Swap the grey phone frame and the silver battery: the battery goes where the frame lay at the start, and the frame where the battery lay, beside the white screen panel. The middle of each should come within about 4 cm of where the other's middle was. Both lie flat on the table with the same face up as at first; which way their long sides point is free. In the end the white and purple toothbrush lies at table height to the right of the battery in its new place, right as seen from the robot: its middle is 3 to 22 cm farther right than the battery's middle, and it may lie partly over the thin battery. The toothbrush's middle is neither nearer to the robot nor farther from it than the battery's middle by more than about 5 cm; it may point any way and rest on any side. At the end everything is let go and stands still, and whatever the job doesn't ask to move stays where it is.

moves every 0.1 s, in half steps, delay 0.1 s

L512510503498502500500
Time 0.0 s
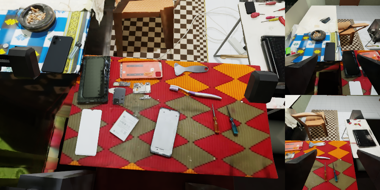C570 R578600300507568573600500491087 L425597316504562578600501494087

L544538507488510497500
L588574506478520497500
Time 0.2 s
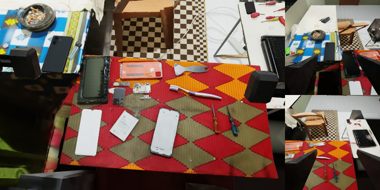C570 R578600300507568573600500491086 L426599316505563578600501492086

L625608496470528498500
L650634476462532501500
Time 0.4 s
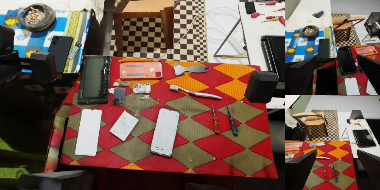C570 R578600300507568573600500491086 L436607316512569571599499484086

L664648449459536507500
L660652423459538513500
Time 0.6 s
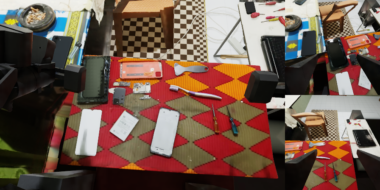C570 R578600300507568573600500491086 L452621313519578559596498473086

L645650398461538517500
L618636386467534520500
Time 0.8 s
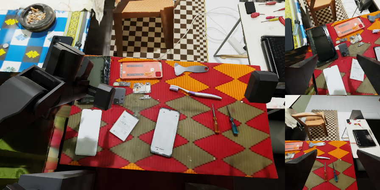C570 R578600300507568573600500491086 L467637304521587545592498460086

L588616390473530518500
L556588410481522517500
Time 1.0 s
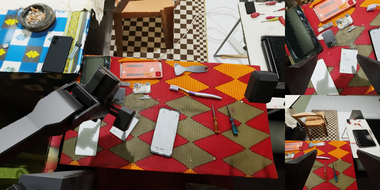C570 R578600300507568573600500491086 L478650293520593532587499450086

L528552444489512511500
L510520475496504504500
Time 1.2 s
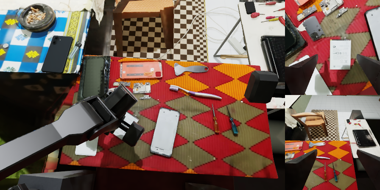C570 R578600300507568573600500491086 L483657286517595526583500445086

L502504494
hold
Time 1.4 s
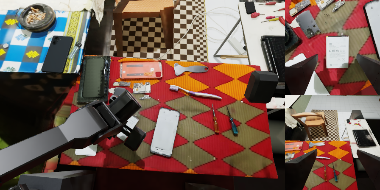C570 R578600300507568573600500491086 L484659283516596525582501443086

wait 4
L502508502500500500490
L506518502500500500490
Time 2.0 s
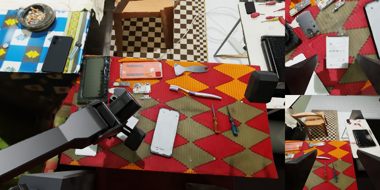C570 R578600300507568573600500491086 L484659283516596525582501443086

L506524502
L504526500
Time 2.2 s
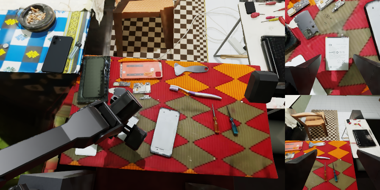C570 R578600300507568573600500491086 L484661283516596525582501443075

L502524500
L500524500
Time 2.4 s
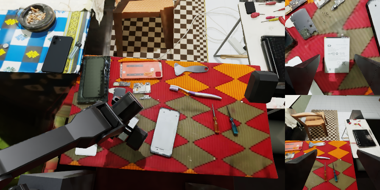C570 R578600300507568573600500491086 L485664283516596525582501443076

L500520500
L500514500
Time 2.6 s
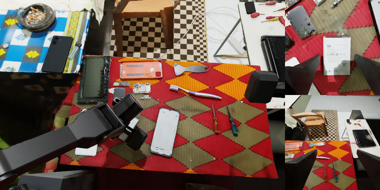C570 R578600300507568573600500491086 L485666283516596525582501443076

L500510498
L498508498
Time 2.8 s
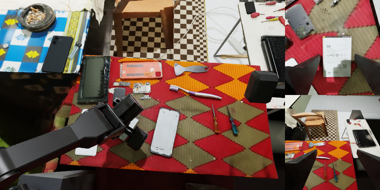C570 R578600300507568573600500491086 L485667283516596525582501443076

L498504500500500500473
L498502500500500500473
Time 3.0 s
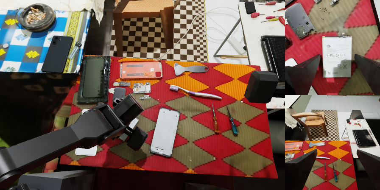C570 R578600300507568573600500491086 L485667283516595525582501443070

L498500498500500500486
L498502496498502502490
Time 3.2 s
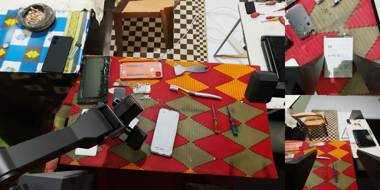C570 R578600300507568573600500491086 L485667284516595525583501444060

L498502498498502502491
L500500498500500500491
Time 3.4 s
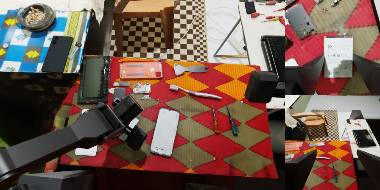C570 R578600300507568573600500491086 L485667284516595525583501444060

L496484500
L494466498
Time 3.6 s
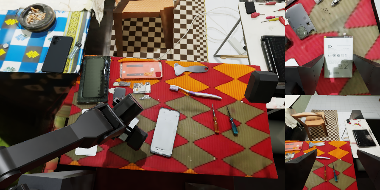C570 R578600300507568573600500491086 L485667283516596525582501443060

L474440504
L453426507500502498490
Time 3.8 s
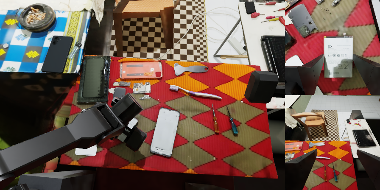C570 R578600300507568573600500491086 L484663283515596524583501444060

L433416510502504500490
L427412509
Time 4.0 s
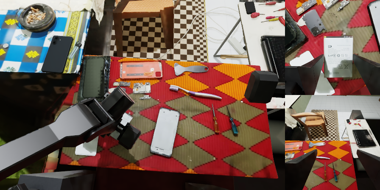C570 R578600300507568573600500491086 L478656284516596524582501443060

L423412507502504500490
L423412509502506500490
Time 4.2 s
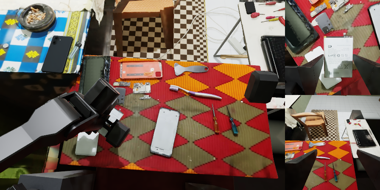C570 R578600300507568573600500491086 L471647285515596524582502442060

L423414509
L423412509502504500490
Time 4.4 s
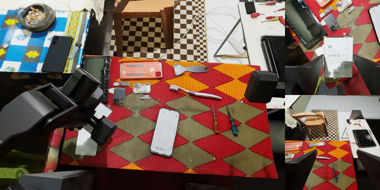C570 R578600300507568573600500491086 L463638285516596524580502440060

L423414507500506500490
L423414507502506500490
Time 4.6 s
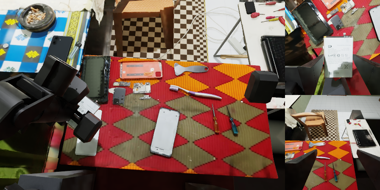C570 R578600300507568573600500491086 L455630286516596524580502439060

L437428506
L450440505502504500490
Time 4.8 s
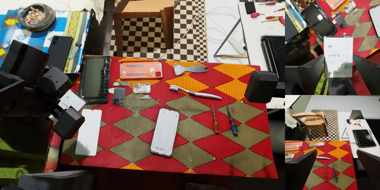C570 R578600300507568573600500491086 L448622287517596524578502438060

L472466502
L490486501
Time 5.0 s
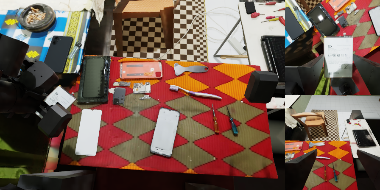C570 R578600300507568573600500491086 L443617287517596524578502437060

hold
hold
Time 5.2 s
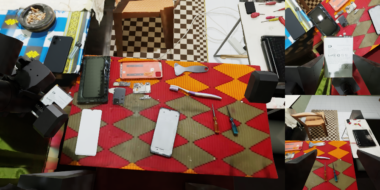C570 R578600300507568573600500491086 L443616287517596523577502436060

hold
R494506502498500502500
R475526508493500508500
R449552517485500513500
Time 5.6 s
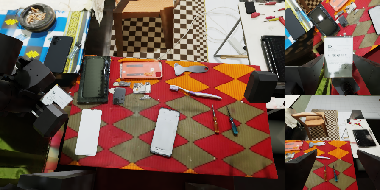C570 R577601300506569572600500491086 L443616287517596524577502436060

R423580519477500518500
R403598511471502520500
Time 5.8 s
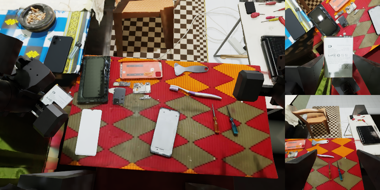C570 R571607302503573568599505491086 L443616287517596524577502436060

R388614500467504520500
R377622486463506518500
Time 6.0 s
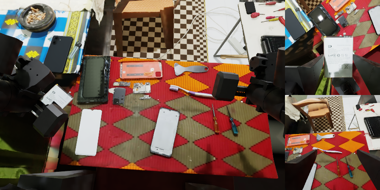C570 R561617303499580560599510489086 L443616287517596524577502436060

R372628467461506511500
R377628450464508504500
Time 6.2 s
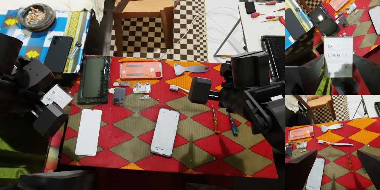C570 R552627302496585552598513486086 L443616287517596524577502436060

R390622436466508498500
R407610430472508494500
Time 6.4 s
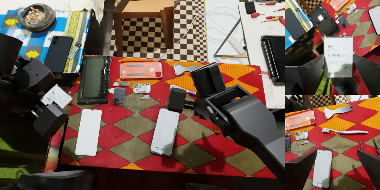C570 R537642295497592538598511481086 L443616287517596524577502436060

R427596429476508492500
R446578434483508491500
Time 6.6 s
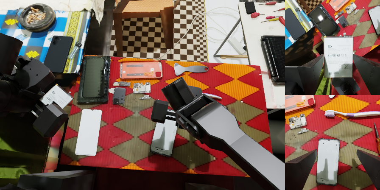C570 R528653288501596529597506478086 L443616287517596524577502436060

R463556447489506491500
R480534469494504494500
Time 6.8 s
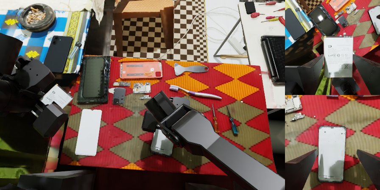C570 R524660281505597524597501475086 L443616287517596524577502436060

R493514487
hold
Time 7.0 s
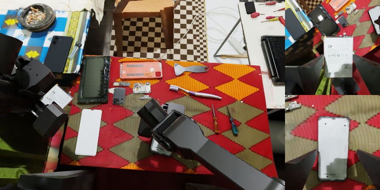C570 R522662279507597523597499474086 L443616287517596524577502436060

hold
hold
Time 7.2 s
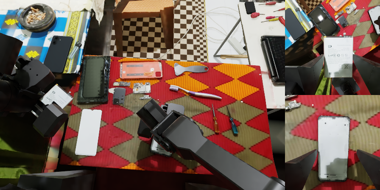C570 R522663278507597523597499474086 L443616287517596524577502436060

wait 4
R492504505
R485512507500502500500
R490516505
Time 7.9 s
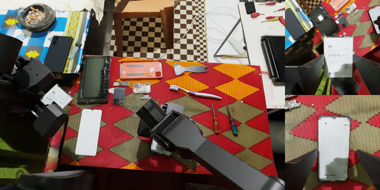C570 R521663279508597523597498474086 L443616287517596524577502436060

R494516504
R498514500
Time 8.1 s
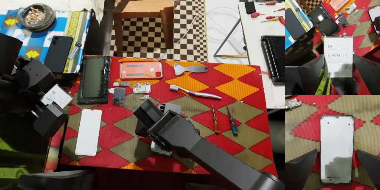C570 R520665279508597523596499473086 L443616287517596524577502436060

R500510500
R502504500500502500475
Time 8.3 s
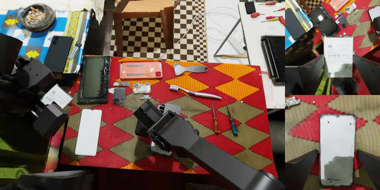C570 R520666279508597523596499473086 L443616287517596524577502436060

R500502500500502500475
R502500500500502500487
